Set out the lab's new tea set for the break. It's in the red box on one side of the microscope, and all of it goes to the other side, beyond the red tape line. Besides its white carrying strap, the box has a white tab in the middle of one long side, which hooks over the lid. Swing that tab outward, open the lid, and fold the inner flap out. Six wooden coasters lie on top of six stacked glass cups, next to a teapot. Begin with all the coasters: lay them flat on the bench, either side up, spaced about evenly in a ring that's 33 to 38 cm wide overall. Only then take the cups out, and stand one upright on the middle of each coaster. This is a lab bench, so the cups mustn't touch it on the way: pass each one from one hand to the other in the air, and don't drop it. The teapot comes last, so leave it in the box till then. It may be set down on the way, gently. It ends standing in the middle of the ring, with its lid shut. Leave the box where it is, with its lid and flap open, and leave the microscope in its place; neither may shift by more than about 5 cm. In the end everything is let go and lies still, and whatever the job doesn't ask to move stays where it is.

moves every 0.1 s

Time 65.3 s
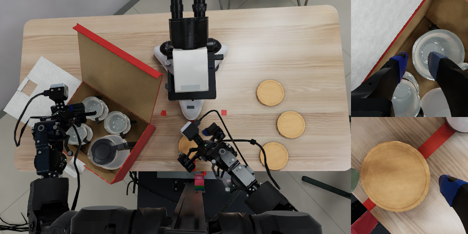C581 R499722254461590521570514570098e555661205 L407699283495588548600501509026e420645206

R492507491507501493500
R495509492510500489500
R494505496506500494485
R496503496501500499485
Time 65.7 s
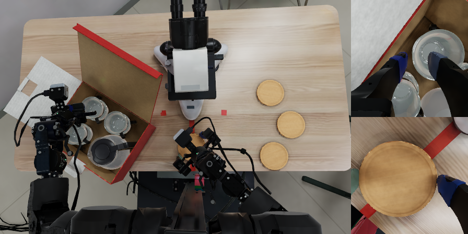C581 R498724253470590530571500571094e553661203 L407699283495588548600501509026e420645206

R499502499500501500490
R500502498500501500491
R506496497500500500491
R512490496
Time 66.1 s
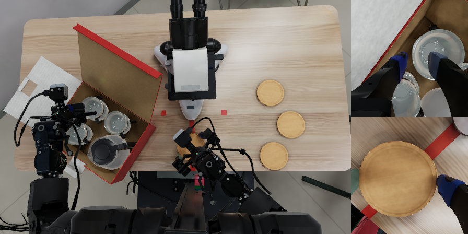C581 R498723253469590531571500571093e554661202 L407699283495588548600501509026e420645206

R524489494
R534492492499501500490
R526496494
R524499496
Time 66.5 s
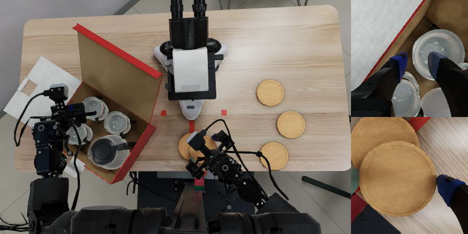C581 R508720251470591530571500571093e562657199 L407699283495588548600501509026e420645206

R529501494
R539503493
R537505492500502500490
R536507493
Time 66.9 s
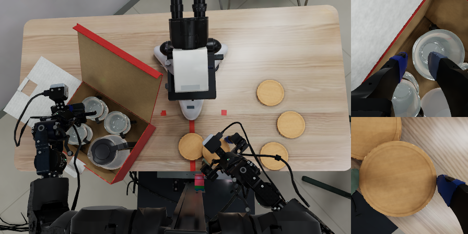C581 R520721249469590531571500570093e570652197 L407699283495588548600501509026e420645206

R536509492
R537512492
R536515492
R529515493
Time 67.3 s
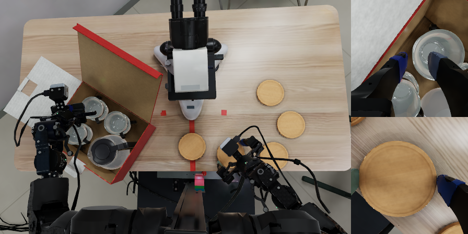C581 R533726247469590531571500570093e576647195 L407699283495588548600501509026e420645206

R520514494
R509507497499501500514e498501496
R505501498499501499507
R504493498499502499505
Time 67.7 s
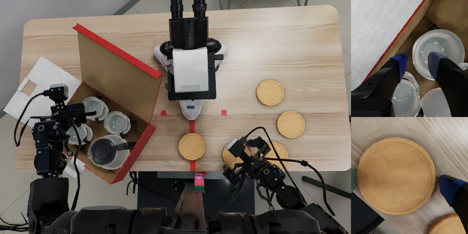C581 R537728246470591530571500570098e576646195 L407699283495588548600501509026e420645206

R499485499
R490480503499500502500
R486481505
R474485509498500503500
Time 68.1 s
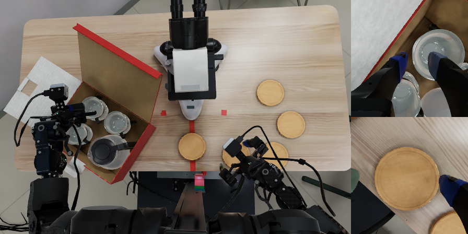C581 R533722246470591527571503570099e576646194 L407699283495588548600501509026e420645206

R467489511497501504500
R465490511498500505500
R465492509498500505500
R465494510498500504500
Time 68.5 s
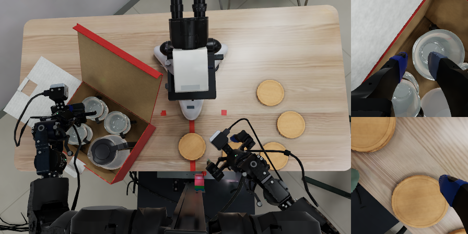C581 R521718250466591524571508570099e571651198 L407699283495588548600501509026e420645206

R464495511498500505500
R469497509498500504500
R475499507497501503500
R478499505497501502500
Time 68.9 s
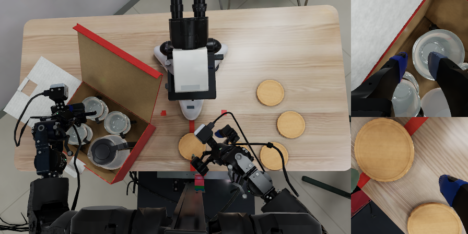C581 R509717253462590521570513570099e564657202 L407699283495588548600501509026e420645206

R483499504
R486499503499500502500
R492500502
R493501501
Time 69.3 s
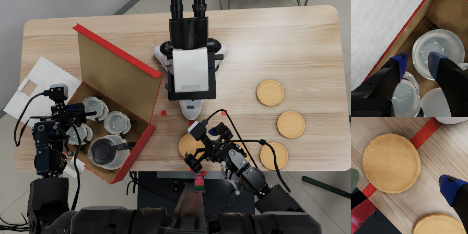C581 R505717255460589521570515570099e560659204 L407699283495588548600501509026e420645206

R492501501
R491500501498500501500
R493500502
R492500502
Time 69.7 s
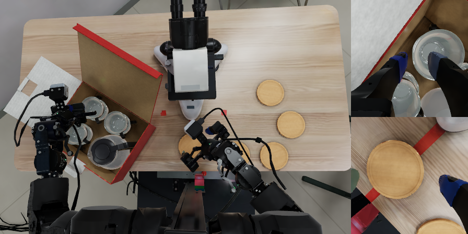C581 R502717255460589519570516570099e558660205 L407699283495588548600501509026e420645206

R493500500
R496500500
hold
hold
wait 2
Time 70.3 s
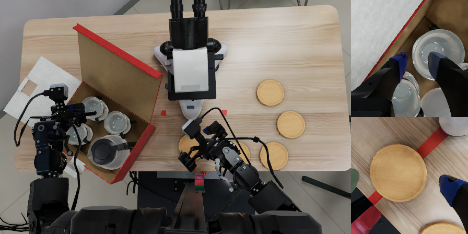C581 R500716255459589519570517570099e557660205 L407699283495588548600501509026e420645206

hold
hold
R499508498
R498516497
R498519496
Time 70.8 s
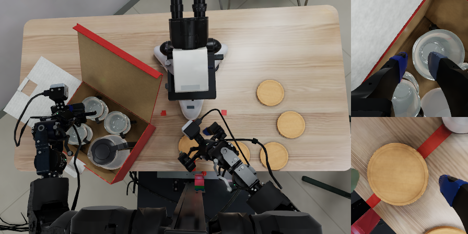C581 R500720255459589519570517569099e556660205 L407699283495588548600501509026e420645206

R498518497
R495512494501500499500
R493507490502500498500
R493506492507500494500
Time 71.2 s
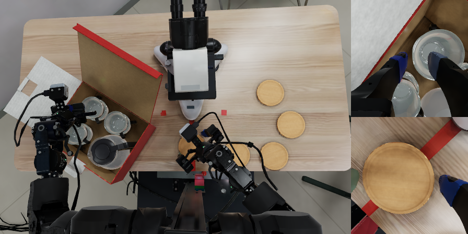C581 R499725254463590523571512569099e554661205 L407699283495588548600501509026e420645206

R497509494511499489500
R496505496507499493484
R496502496501500498484
R499501500500500500490
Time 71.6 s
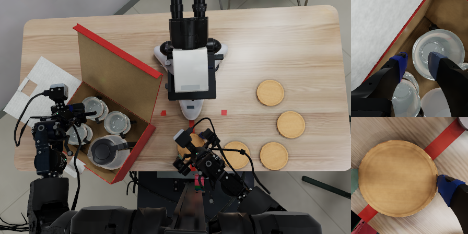C581 R497726253470590530571500570093e552661203 L407699283495588548600501509026e420645206

R500501500500500500491
R507495502500501500491
R513488505499502501490
R522487512500503502490
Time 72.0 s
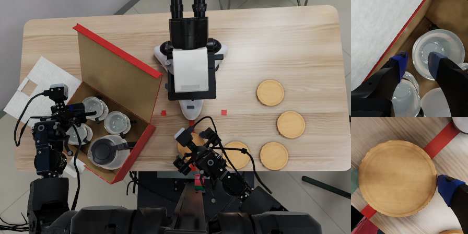C581 R499723254469590530572502569093e554661203 L407699283495588548600501509026e420645206

R533492517500504500490
R528496514500504500490
R526499516501503500490
R529501518501503501490
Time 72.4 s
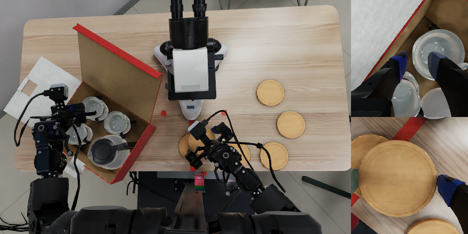C581 R509722259469590530575504566093e559659204 L407699283495588548600501509026e420645206

R536502523501504500490
R526502515501503499490
R523502516501503500490
R525502520500504501490
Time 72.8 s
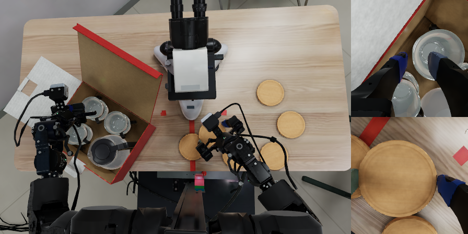C581 R518724265469590531578505563093e562658206 L407699283495588548600501509026e420645206

R536503527501505498490
R524501519501503499490
R519500520501503499490
R519500527501504500490
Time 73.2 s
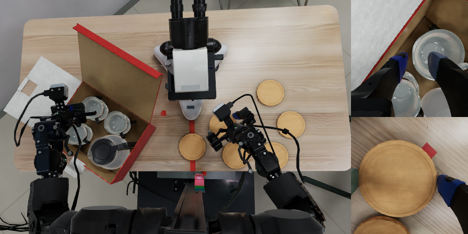C581 R527725273472590533581503559093e564657211 L407699283495588548600501509026e420645206

R524499536501505499490
R516498523501503500490
R513498523501503500490
R511499529500504500490
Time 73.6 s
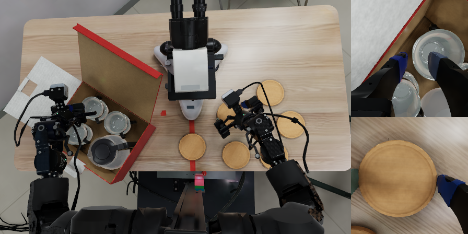C581 R534725284475591534583502555093e563657218 L407699283495588548600501509026e420645206

R514497538500505499490
R508496526501503500490
R508502524501503500490
R508508529500504500490
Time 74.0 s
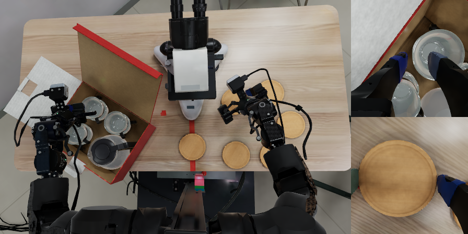C581 R537726295478591536586501551093e559656227 L407699283495588548600501509026e420645206

R507510526500504500490
R504510519501503500490
R502508506499501499514
R501503499499500499507
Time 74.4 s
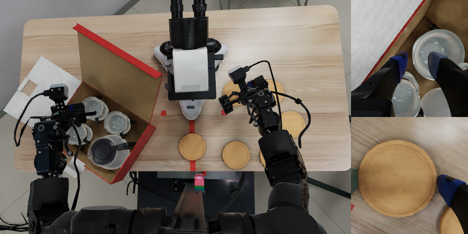C581 R539728302479590538588501547096e555654235 L407699283495588548600501509026e420645206

R500492497499499500505
R500483497
R497480490501499502500
R498482481502498503500
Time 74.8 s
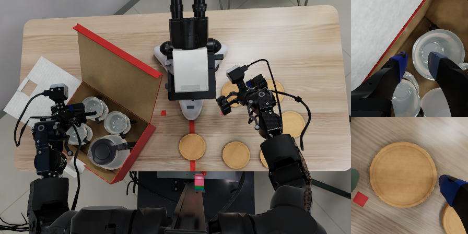C581 R536722299477590536587502550099e558655230 L407699283495588548600501509026e420645206

R495489469501496504500
R495491465501496503500
R496493465501497503500e511503465
R493494465501496503500e508502467
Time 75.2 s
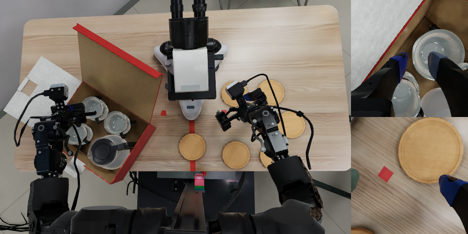C581 R533719286470589536584506554099e563657218 L407699283495588548600501509026e420645206

R491496465500496503500
R491497464500495503500
R486496468499495502500
R481497470499496502500
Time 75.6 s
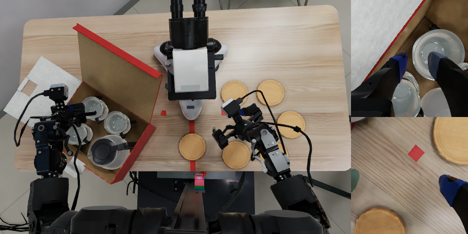C581 R528718273465588533580510559099e566656208 L407699283495588548600501509026e420645206

R478496475499496502500
R474498476498495502500
R470498480498494501500
R465497480497494502500
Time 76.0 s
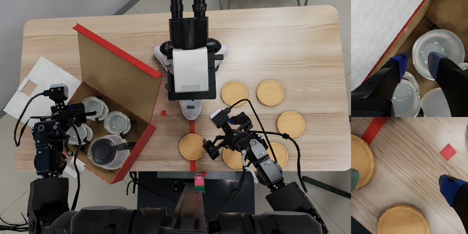C581 R519717264462588528576512564099e564657204 L407699283495588548600501509026e420645206

R477498487498497502500
R481498490498497501500
R481499490498497500500
R475498490498497501500
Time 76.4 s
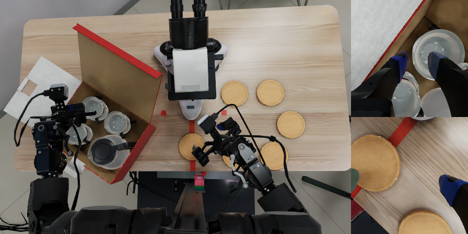C581 R510718259461589523573515566099e561658203 L407699283495588548600501509026e420645206

R481498492499497501500
R485498494
R491498498
R491498498499499500500
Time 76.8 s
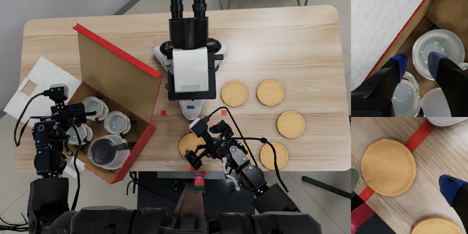C581 R505717257460589520572517568099e558659203 L407699283495588548600501509026e420645206

R493498498
R492498499500499501500
R493499498
R492499498500498500500
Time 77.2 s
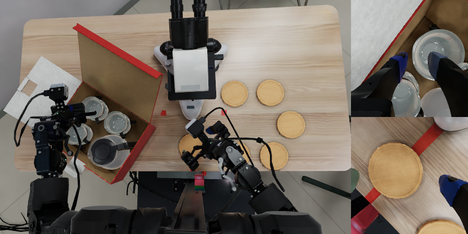C581 R502717256459589519571518568099e557660204 L407699283495588548600501509026e420645206

R492499497
R495499499
hold
hold
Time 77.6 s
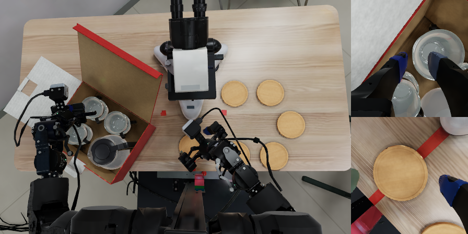C581 R500717255459589519570518569099e556660204 L407699283495588548600501509026e420645206

hold
R500510499
R499520497
R499524496
R498522496
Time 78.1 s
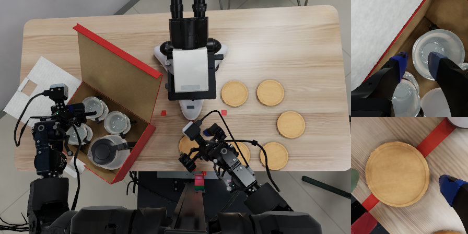C581 R500724254459589519571517569099e554661204 L407699283495588548600501509026e420645206

R495514494501500499500
R493507489502500497500
R493506492507500493500
R496509493511499489500
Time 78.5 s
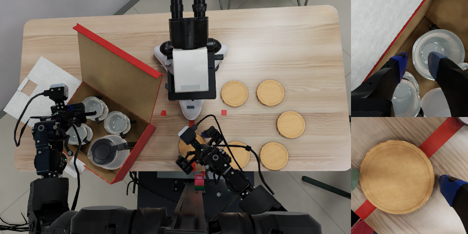C581 R499727254467590527571505570099e552661203 L407699283495588548600501509026e420645206

R495506495506499494484
R496503496500500499484
R499501500500500500490
R500501499500500500491
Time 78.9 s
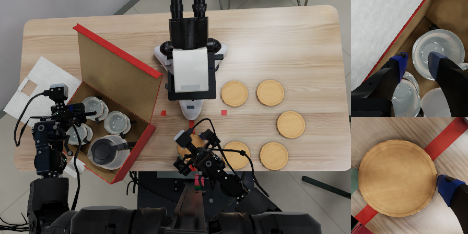C581 R498728253470590530571500570093e551661202 L407699283495588548600501509026e420645206

R506495502499499500491
R511489506
R520487514500498500490
R530489523
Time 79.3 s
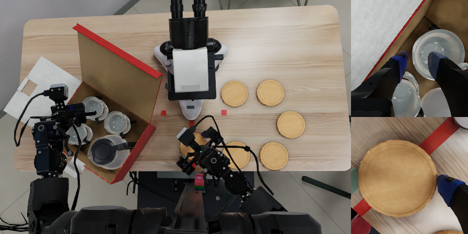C581 R501725255469591527569502572093e554661203 L407699283495588548600501509026e420645206

R528492522502499499490
R526495522502498500490
R528499522
R531500526501499500490
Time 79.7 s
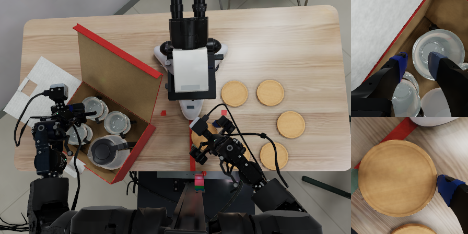C581 R511724263467590528567502574093e559659207 L407699283495588548600501509026e420645206

R530507525
R527511526500499500490
R522512521
R516510517
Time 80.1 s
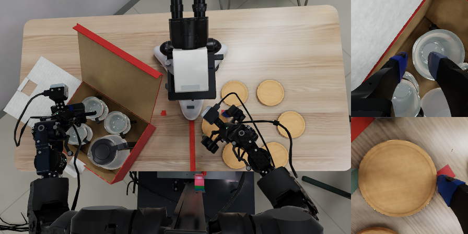C581 R519727272467591527566501575093e561659213 L407699283495588548600501509026e420645206

R508505508500500500514
R504501503500500499507
R502490499500500500505
R503481498
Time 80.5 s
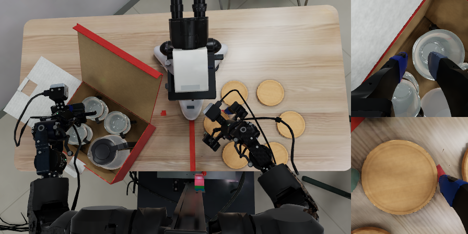C581 R520726273468591527566501575099e562658214 L407699283495588548600501509026e420645206

R506471492504501503500
R512468483506502505500
R517465472507503507460
R519462468509503509460
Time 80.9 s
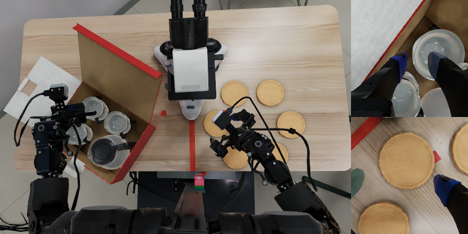C581 R525713266461585536568500573076e571652203 L407699283495588548600501509026e420645206

R522463465509503509460
R522465465508504509460
R517474472506503507465e518461469
R512482479504501505481e510471479
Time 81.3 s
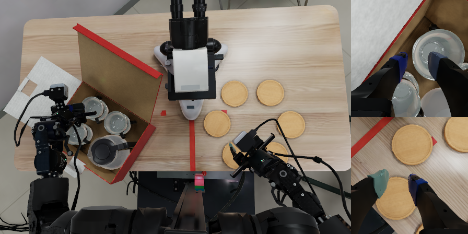C581 R532701255454575547572501569023e581637190 L407699283495588548600501509026e420645206

R506490490502500502494
R503497496
hold
R501498501
R501498501
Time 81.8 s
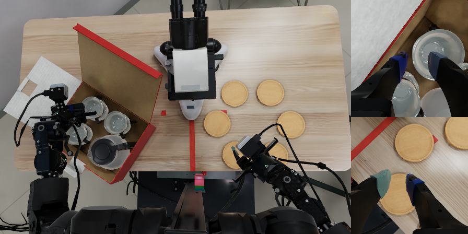C581 R533700253453575547572502569020e582634187 L407699283495588548600501509026e420645206

R501498501
hold
hold
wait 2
L499507500
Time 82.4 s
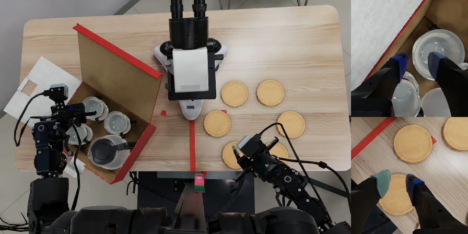C581 R534699253453575548572501569020e582634188 L407700284494588548600501509026e420645206

L499514499500499501500
L500518498
L502518498
L500514500
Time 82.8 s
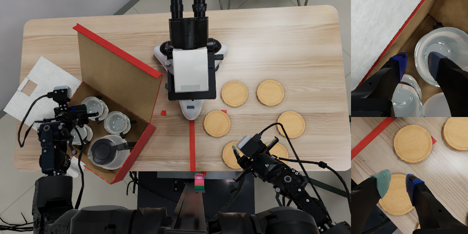C581 R534699253453575548572501569020e582634188 L406705283493588548599503510026e422647207

L501513499
L502508499500500499475
L502504499500500499475
L501501500500500500488
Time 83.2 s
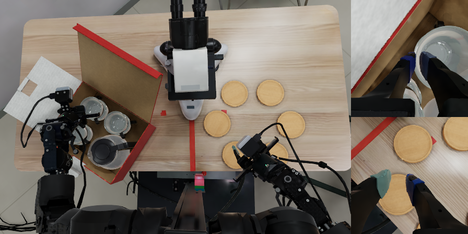C581 R534699253453575548572501569020e582634188 L407707283493588548599502510006e422648207

hold
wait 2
L502494499500502500496
L502486498500503500496
R496497500501498501505 L504474497500506500496
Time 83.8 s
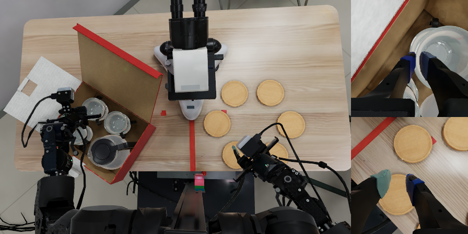C581 R533699253453574547572501570021e582634188 L409705282496588546600501507005e422647206

R492494500501495502505 L503464497501508500496
R488490500501492502500 L510462496501511500496
R486488501502491502500 L516465493501512500496
R490491502502494501500 L512478495501508500496
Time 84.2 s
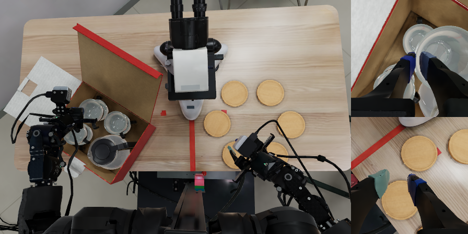C581 R530695253447572544565501576024e584633189 L413693280502588547600500494005e418641202

R490492500501494501500 L517484494501508500496
R487491499501492502500 L527484491500511500496
R486490500501492502500 L529483491501512500496
R487490500501492501500 L530486491501511500496
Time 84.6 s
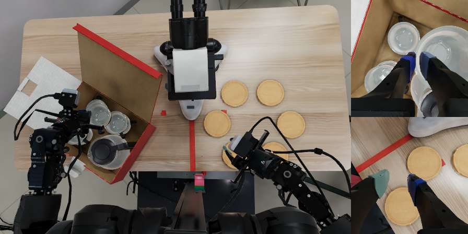C581 R525692253441570540557501582024e584634192 L422688276509588546598500481005e417638198

R486489500501492502500 L533489489501511500496
R486489501502491502500 L536489489501512500496
R491494500501494501500 L523492493501508500496
R491494500501495501500 L523493493501507499496
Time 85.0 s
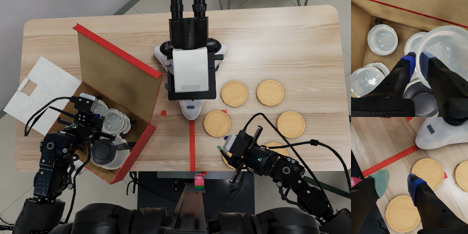C581 R521688254436568535549501587024e585635194 L433685272515588545595500468005e417637195

R488492499501493501500 L529493491500509500496
R486489500502491502500 L537492489500512499496
R491493500501494502500 L525495492500508499496
R491494500501495501500 L524496493501507500496
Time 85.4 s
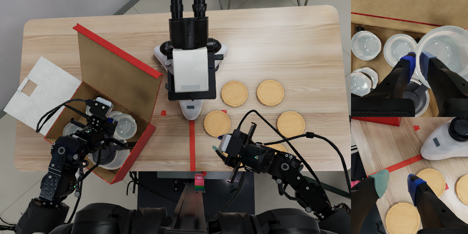C581 R517685254432566530540500592024e585636197 L444683269520588543590500457005e417637195

R488493500501493501500e503500514 L530496492501509500496
R485489500501492502500e504501517 L540496489500512498496
R492493500501494501500 L525496494501507499496
R491494500501494501500 L525498497501507499496
